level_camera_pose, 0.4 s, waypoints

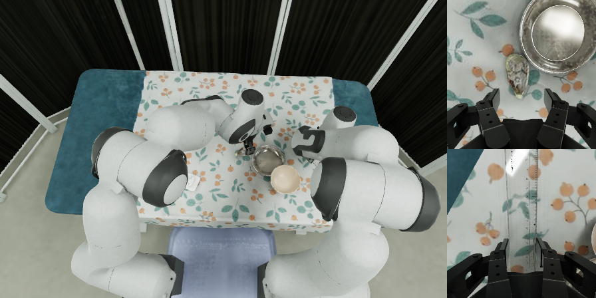R 377 1081 475, 1 100 -1, -82 0 -58, 34. L 91 1059 518, 0 100 -1, 30 -1 -95, 60. Camera 1144, 0 90 43, 100 0 0
R594770369501600499418500442034 L523765380500600499530499405060

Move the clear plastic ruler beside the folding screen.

R598775370500600500414500450020 L524766380500600500530500405060
